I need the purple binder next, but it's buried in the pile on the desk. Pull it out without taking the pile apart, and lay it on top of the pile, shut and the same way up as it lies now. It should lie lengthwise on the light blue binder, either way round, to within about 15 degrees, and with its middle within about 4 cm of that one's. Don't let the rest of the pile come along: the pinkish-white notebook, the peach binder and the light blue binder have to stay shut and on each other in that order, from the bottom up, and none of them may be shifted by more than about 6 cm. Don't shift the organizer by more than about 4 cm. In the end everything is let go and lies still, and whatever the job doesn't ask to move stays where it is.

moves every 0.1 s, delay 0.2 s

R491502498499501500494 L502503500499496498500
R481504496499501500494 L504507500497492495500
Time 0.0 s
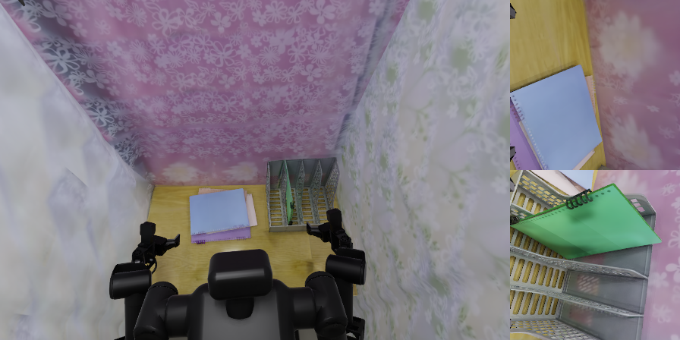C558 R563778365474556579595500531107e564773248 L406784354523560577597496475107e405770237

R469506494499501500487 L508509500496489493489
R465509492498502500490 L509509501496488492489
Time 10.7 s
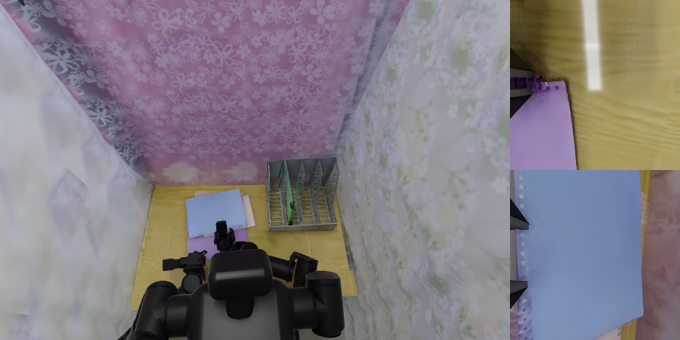C558 R458835372487567573599501516051e542773303 L429835331493597525491475596011e400771245

R504504499 L503503459
R505493500 L504503458
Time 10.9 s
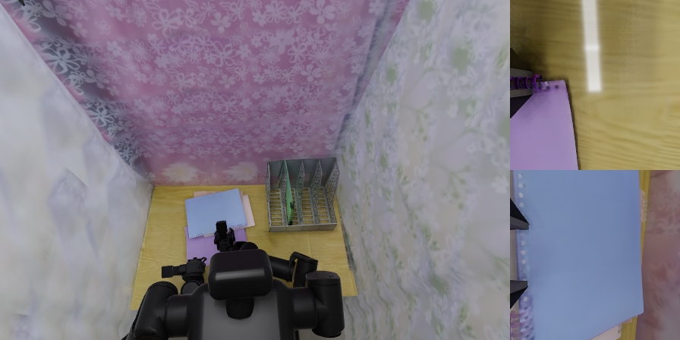C558 R458835372487567573599501516051e542772303 L429835325493597525491474596012e399769240

R504481500e510496509 L503502457
R501481501 L503503468
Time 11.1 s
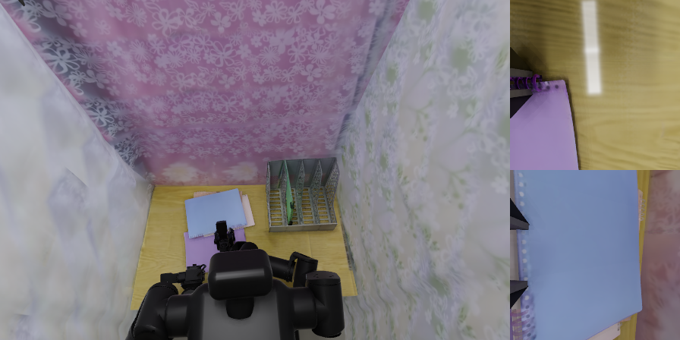C558 R459835371488568573599500516050e543772303 L430835316493597525491475596011e397765234

R501475501 L502500480498501500491e502491485
R506470498 L501496488500500500492e502493488
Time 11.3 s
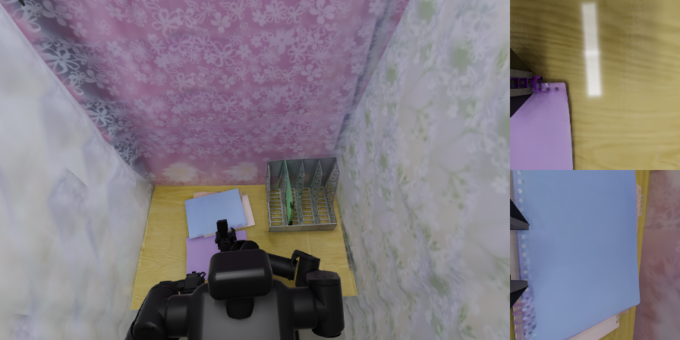C558 R460831372489568573599500515050e545772304 L430836311493597524491475597009e397763230

R507462501 L501495488500499500492
R503476501 L500496494501500500492
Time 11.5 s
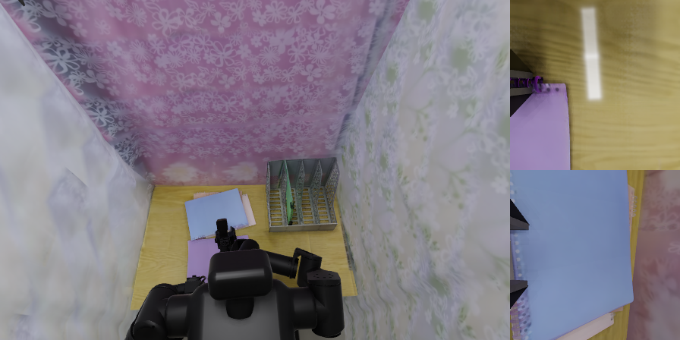C558 R461825371489568572599499516050e548771306 L430835306494597523492477597009e397761227

R515473499 L500485497
R530465496 L500473499
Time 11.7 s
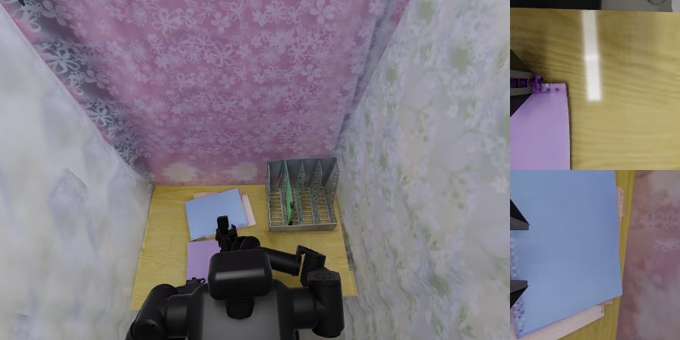C558 R462819371488567573599500516050e551770307 L430835305493597523491477597009e397759226

R540459498 L502463502503500500492
R541461496e541494490 L503458503504500500492
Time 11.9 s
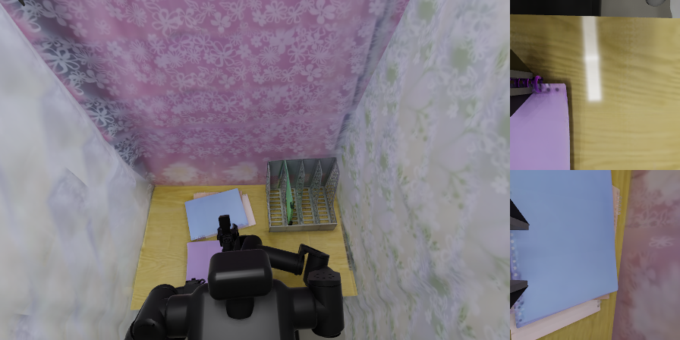C558 R466815370489568572599500516050e554769307 L430831304493597523492477597009e396759225

R538471495e536496485 L504463502e506495489
R534481493 L503471503e510497489
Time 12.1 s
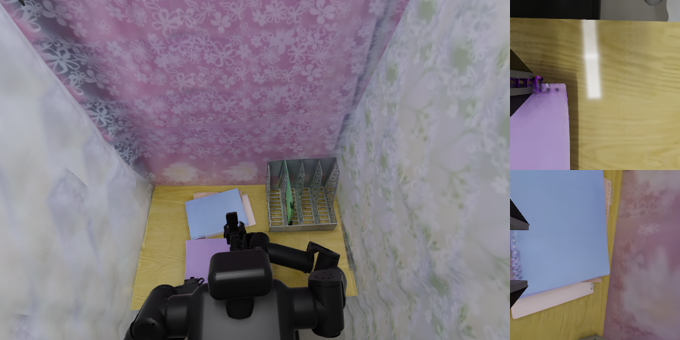C558 R476805370489567573599499516050e565767306 L431821305493597525492475596009e395757224

R534486493 L502474503502499499492
R521491496 L500483504
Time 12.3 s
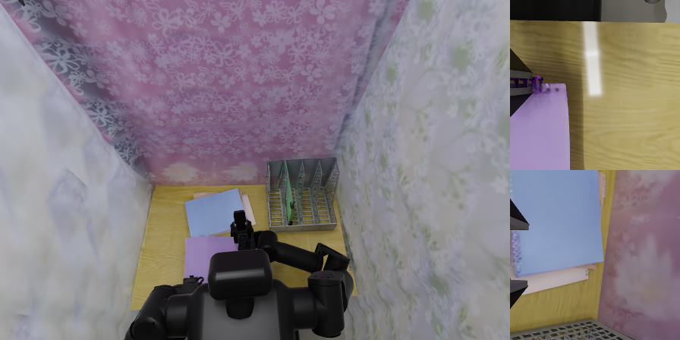C558 R483801368488568573599500516050e572766304 L432815304493597525492475596009e396756222

R521493495 L501488503
R528492492e525493482 L501488503e512501492
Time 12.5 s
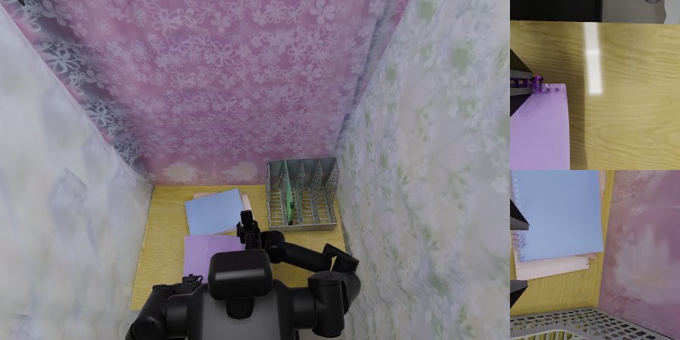C558 R488799368489567573599500516050e576764303 L432812305493596526492473596009e397756221

R536491493e531490479 L501485505e516501490
R521495495 L500490502
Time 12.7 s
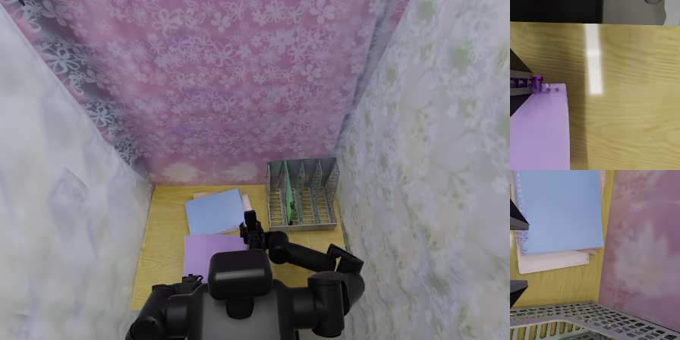C558 R494797366488567573599500516050e581762300 L432809305494596526492473596009e399756220

R521494495 L499494503502499501492
R524493493 L500496502
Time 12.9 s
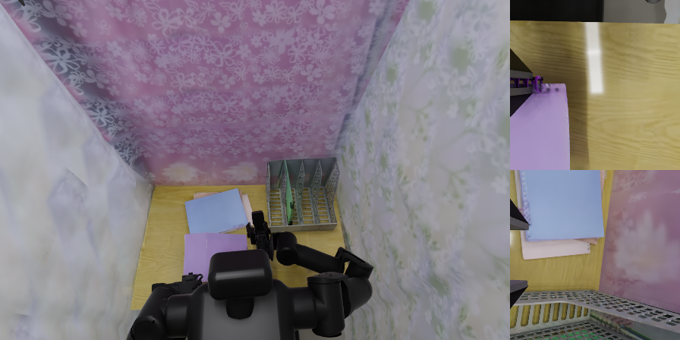C558 R499796365489567573599500516050e585761297 L432808306494596526492473596009e401756219

R528493494 L501497501
R521495495 L501497501e511498491
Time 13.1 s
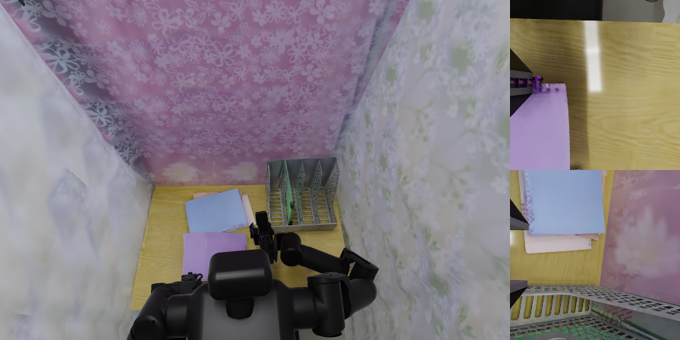C558 R503795364488567573599500516050e589758295 L432807306493596527492472596009e402757219

R513496496e511494489 L500497502e514498490
R510497497e508495490 L499498502
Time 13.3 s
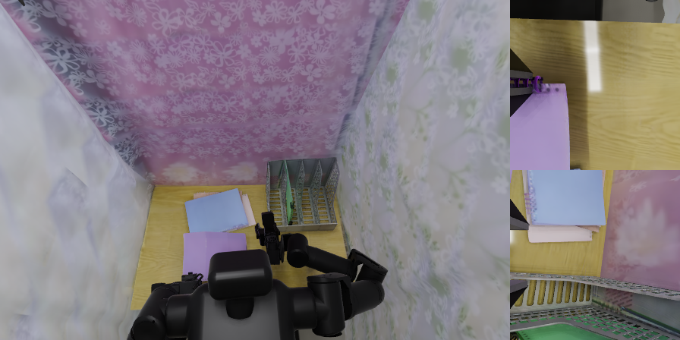C558 R509794363489567573599500516050e595754293 L433806306493596527492472596009e404756217

R510497497 L499499502
R510497498 L499499502
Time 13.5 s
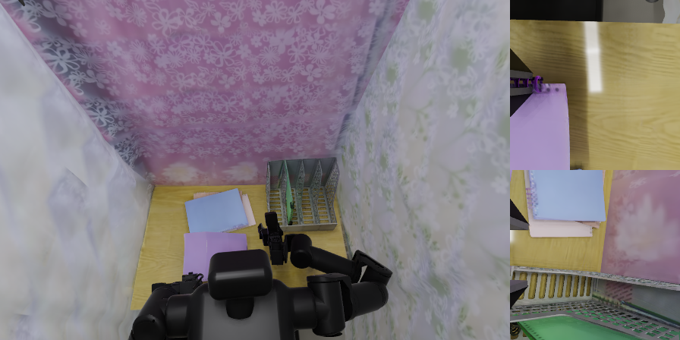C558 R511793363489567573599500516050e596753292 L433806306493596527492473596009e405756216

R507497497 L499499502e510498493
R506498497 Le512497492
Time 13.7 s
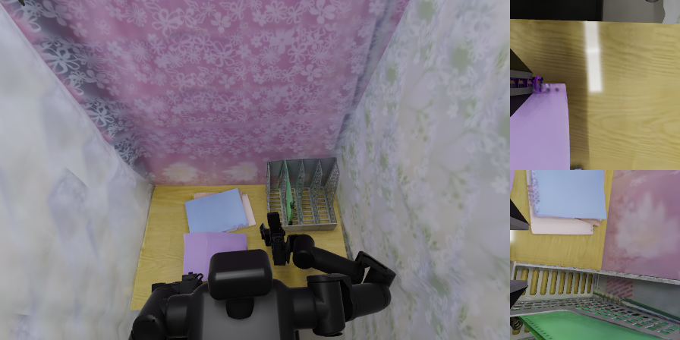C558 R513793362489567573599500516050e599751290 L433806306493596527492472596009e406756216

R505498498
R505499498
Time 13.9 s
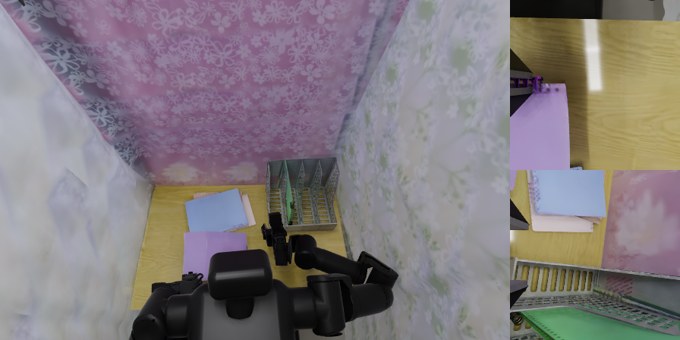C558 R515792362489567573599500516050e600750290 L432806306493596527492472596009e408756215

R505498498
R505498498 Le509498494
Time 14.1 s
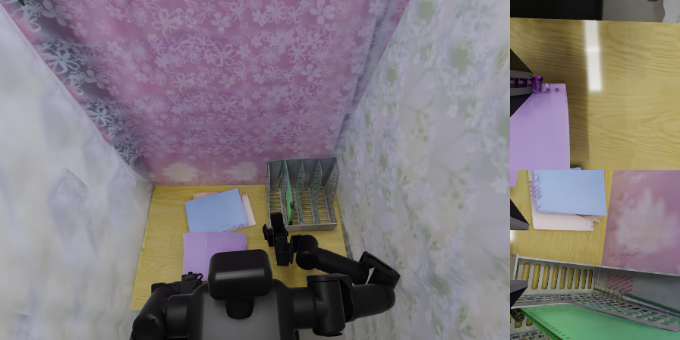C558 R516792362489567573599500516050e601749289 L432806306493596527491472596009e408756215

R502499499 Le509498494
hold
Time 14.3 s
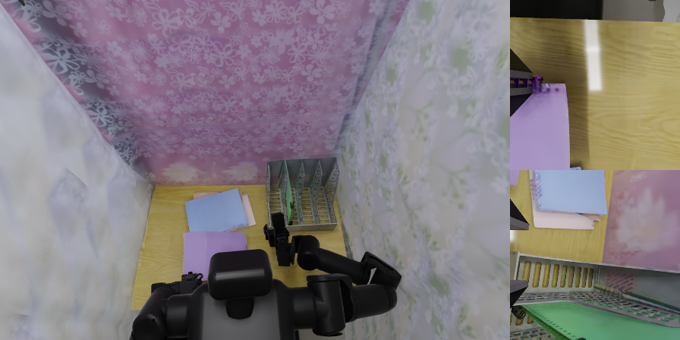C558 R517792362489567573599500516050e602748289 L432806306493596528492472596009e408756214

hold
hold
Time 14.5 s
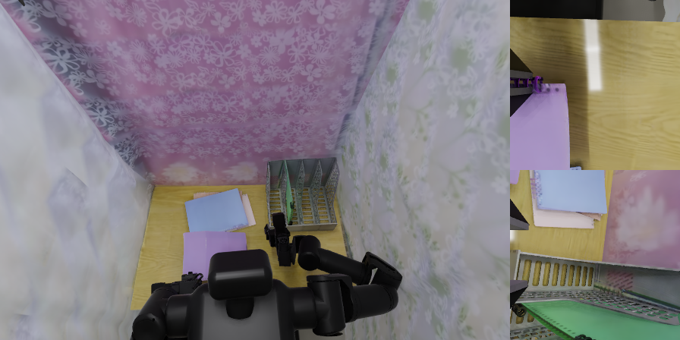C558 R517792361489567573599500516050e602748288 L432806306493596528491472596009e410756214

L501499512502499500492
L501499524503498500492
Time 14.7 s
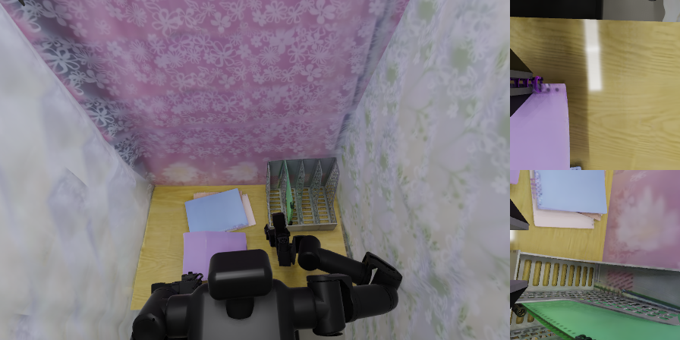C558 R517792361489568573599500516050e602748288 L432806306493596528492472596009e410756214

L501499534505498501492
L501499538505497502492
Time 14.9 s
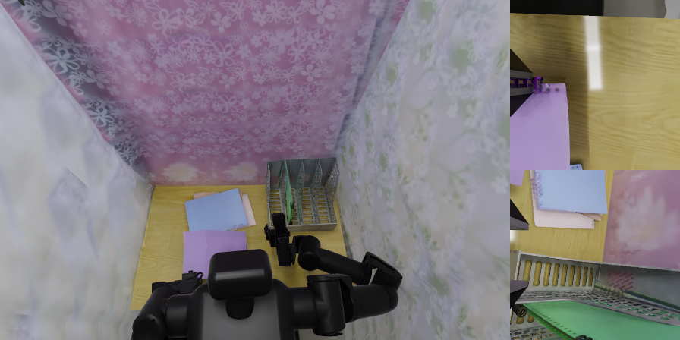C558 R517792361489568573599500516050e602748288 L433806310493595529490470595009e412759216

L502499538505497502492
L502498539505497501492
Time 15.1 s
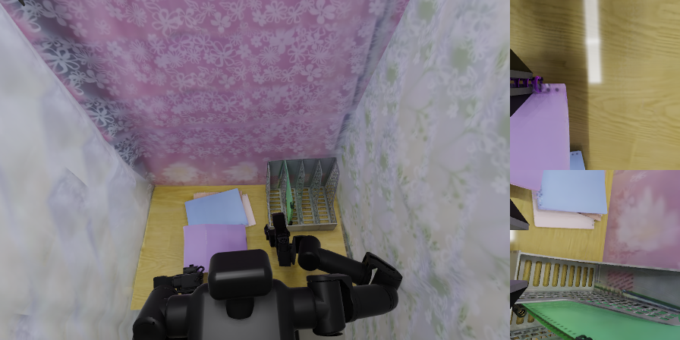C558 R517792361488568573599500516050e602748288 L433806317490594532489467594009e415764222

L502499538504497501492
L502498538504497501492
